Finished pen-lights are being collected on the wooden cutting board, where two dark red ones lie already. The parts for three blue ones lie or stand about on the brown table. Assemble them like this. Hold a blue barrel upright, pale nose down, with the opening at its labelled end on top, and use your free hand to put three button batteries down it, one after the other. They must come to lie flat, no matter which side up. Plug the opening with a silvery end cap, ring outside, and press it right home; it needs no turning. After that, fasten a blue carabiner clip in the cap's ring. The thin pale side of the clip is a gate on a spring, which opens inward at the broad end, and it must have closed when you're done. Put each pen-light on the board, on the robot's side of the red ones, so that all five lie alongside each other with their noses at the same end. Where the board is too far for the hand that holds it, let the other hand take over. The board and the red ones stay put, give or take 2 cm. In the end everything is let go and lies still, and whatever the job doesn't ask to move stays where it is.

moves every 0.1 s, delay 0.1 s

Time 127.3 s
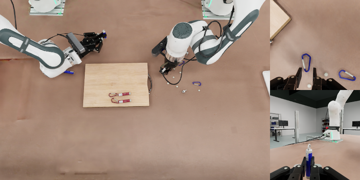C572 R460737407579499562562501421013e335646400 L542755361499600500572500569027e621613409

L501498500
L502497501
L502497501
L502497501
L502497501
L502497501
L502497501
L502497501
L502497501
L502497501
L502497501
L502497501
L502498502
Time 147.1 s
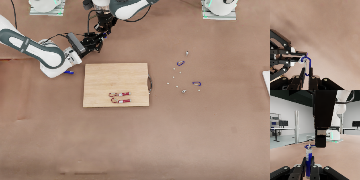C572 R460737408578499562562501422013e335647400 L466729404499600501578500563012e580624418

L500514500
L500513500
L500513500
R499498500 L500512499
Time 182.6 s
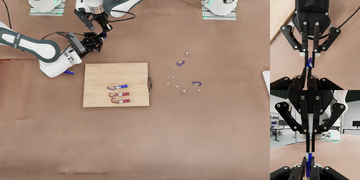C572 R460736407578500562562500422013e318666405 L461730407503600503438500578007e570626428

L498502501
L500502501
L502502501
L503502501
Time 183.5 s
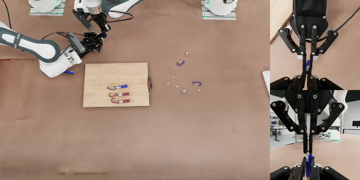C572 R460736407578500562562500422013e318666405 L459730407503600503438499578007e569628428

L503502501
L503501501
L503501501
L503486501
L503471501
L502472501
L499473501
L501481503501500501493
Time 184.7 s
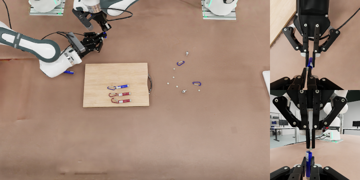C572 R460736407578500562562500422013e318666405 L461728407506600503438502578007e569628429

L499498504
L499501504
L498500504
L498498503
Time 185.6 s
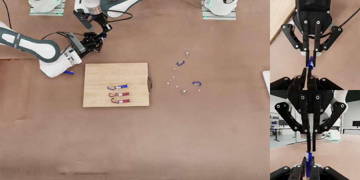C572 R460736408578500562562500422013e318666405 L462730407507600504438502578007e568628428

L499493503
L501494503
L504494503
L504496501
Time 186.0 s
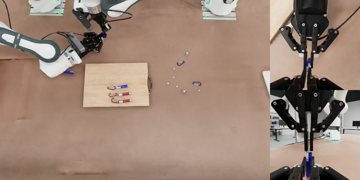C572 R460736408578500562562500422013e318666405 L460729408505600504438500578007e569628428

L504497500
L503499498
L502501498
L501502498
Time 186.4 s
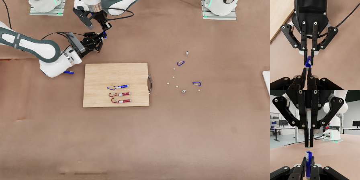C572 R460736408578500562562500422013e318666405 L461728408505600504438500578007e570626429

hold
hold
L498500501
L498500501
L498500501
L498500501
L498500501
L498500501
L498500501
L498500501
L498500501
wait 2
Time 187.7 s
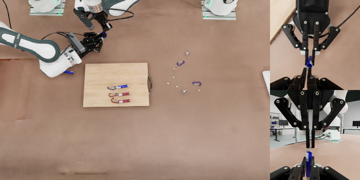C572 R460736408578500562562500422013e318666405 L462728408505600504437500578007e570626429

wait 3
L499502500
L499504501
L500506501
L500507501
L500509501
L500510501
L500510501
L500510500
L499509499
L498508499
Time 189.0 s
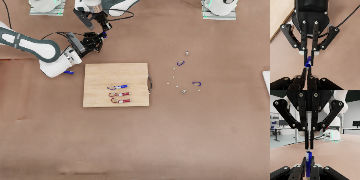C572 R460736408578500562562500422013e318666405 L461729408505600504437500578007e569627429

L496507498
L495507497
L495507497
L495506497
L496506497
L496506497
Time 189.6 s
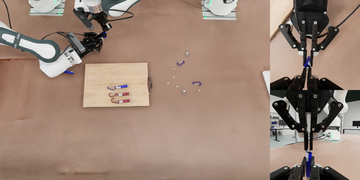C572 R460736408578500562562500422013e318666405 L461729409505600504437500578007e569627429

L497506497
L498504497
L499503498
L500502498
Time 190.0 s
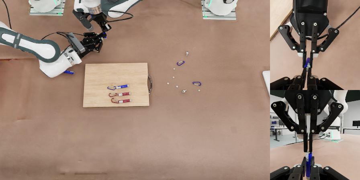C572 R460736407578500562562500422013e318666405 L460730408505600504437500578007e568628429

L501502499
L501502499
L502502499
L502502499
L502487499
L502472499
L502472499
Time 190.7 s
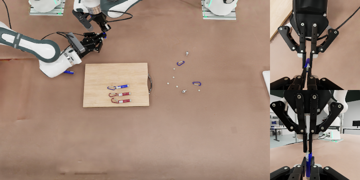C572 R460736407578500562562500422013e317666405 L460730408505600504437500578007e568628429

L502475500
R500502500 L505484503501501499493
R500502500 L508491505502501498493
R500502500 L508493505502501498493
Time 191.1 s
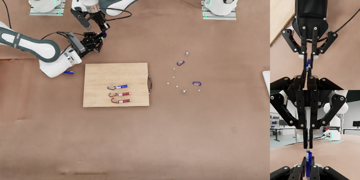C572 R460736407578500562562500422013e318666405 L459727407505600503437501577007e568628429

R500502500 L506496504
R500502500 L505498504
R500502500 L504501504
R500502500 L504503504
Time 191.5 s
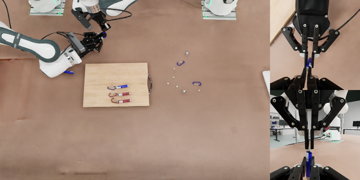C572 R460736407578500562562500422013e318666405 L460728407507600504437501577007e568629429

R500502500 L503501503
R500502500 L502498502
L501495502
L501494501
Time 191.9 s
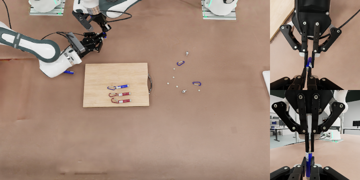C572 R460736408578500562562501422013e318666405 L461730408508600505437501577007e567630428

L501494501
L501494501
L501494501
L501494501
L502494502
L503494502
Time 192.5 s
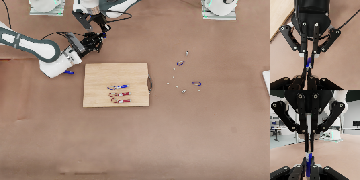C572 R460736408578500562562501422013e318666405 L460730408507600505437501577007e567630429

L503495502
L504496502
L504499503
L504500503
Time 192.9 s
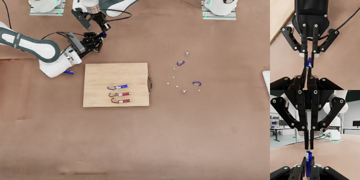C572 R460736408578500562562501422013e318666405 L460728407506600504437501578007e568629429

L503501502
L502501501
hold
hold
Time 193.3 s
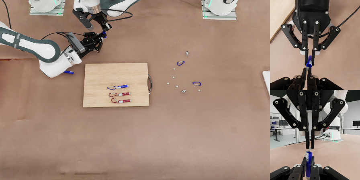C572 R460736408578500562562501422013e318666405 L461729408507600505437501578007e568628429

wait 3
L499501501
L499503501
L499504501
L499506501
L499506501
L499507500
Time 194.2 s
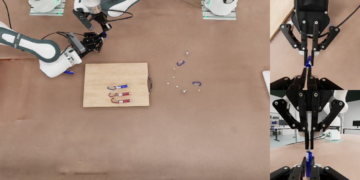C572 R460736408578500562562501422013e318666405 L461729408507600505437500578007e568628429

L499506499
L499506499
L497505498
L496505497
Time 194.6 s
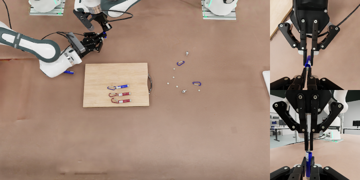C572 R460736408578500562562501422013e318666405 L461730409507600505438500578007e569628429

L495505497
L494505496
L494505496
L494505496
L494505496
L494505496
L494505496
L494504496
L495504497
L496503498
L498501499
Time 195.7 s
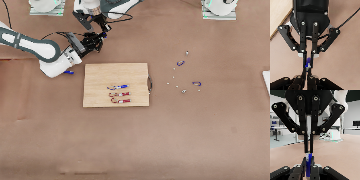C572 R460736407578500562562500422013e318666405 L460731408506600506437499578007e568629428

hold
hold
hold
hold
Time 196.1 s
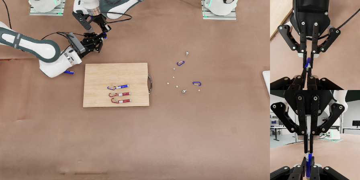C572 R460737407578500562562500422013e318666405 L460731408507600506437500578007e567630428

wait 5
L500500501
L501499501
L501499501500501501514
L501499501500501501513
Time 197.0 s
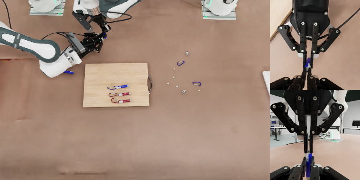C572 R460737407578500562562500422013e318666405 L460731408507600505437501578007e567630429

L501498500500500501513
L503499500
L504486500
L504473500
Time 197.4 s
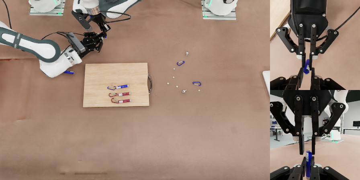C572 R460736408578500563563500422013e318666405 L459731408506600505438500578020e567630429

L506466499
L511463498
L523470491
L534479486
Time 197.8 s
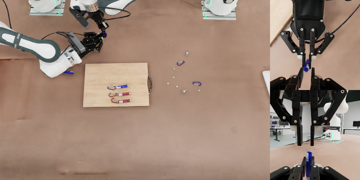C572 R460736408578500562562500422013e318666405 L458725407504600504438500578020e568629429

L545491480
L554499479502500499500
L558503479
L547501490
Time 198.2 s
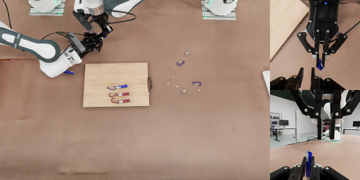C572 R460736408578500562562500422013e318666405 L465723399505600503438501579020e572625427

L550501494500499500500
L551502498
L557504497499499501500
L550501500
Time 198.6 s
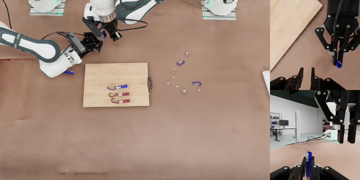C572 R460736408578500562562500422013e318666405 L474726393504600502438501579020e579619425

L554502498
L556503498500499501500
L560505497
L551503500
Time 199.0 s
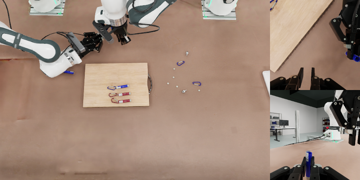C572 R460736408578500562562500422013e318666405 L484728389502600501439501579020e585614426

L554503499500498501500
L555503499
L560505497500498502500
L551503500
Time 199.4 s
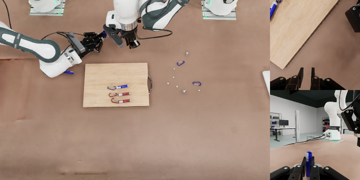C572 R460736408578500562562500422013e318666405 L494732386501600500439500579020e591610427

L554503499499497501500
L555504498499497501500
L560505497499498501500
L552503499
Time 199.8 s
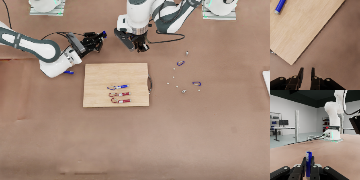C572 R460736408578500562562500422013e318666405 L504735382498600499439500579020e596606428

L555503497499497501500
L556504496499497501500
L561506495498497501500
L553503497499497501500
